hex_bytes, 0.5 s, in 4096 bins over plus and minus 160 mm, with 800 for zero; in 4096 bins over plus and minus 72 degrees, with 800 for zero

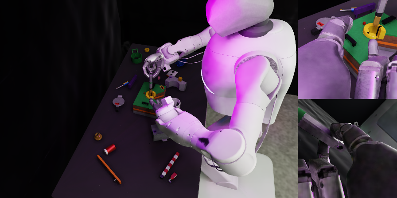R 8 783 903, -6 27 -96, 100 0 -6, 12, tips -45 -83 197, -43 -102 196, -28 -77 98, -6 -78 91, 12 -85 82. L 28 837 788, -46 -6 89, 64 67 37, 38, tips -50 73 197, -48 120 197, -26 79 99, -6 81 93, 13 87 83. Camera 994, 0 72 69, 100 0 0

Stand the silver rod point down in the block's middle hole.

8A27FD8318037F97FFFFF800800800800800800800800800800800800800800800800800800800800800940800800800800800800800800800800800800800800800
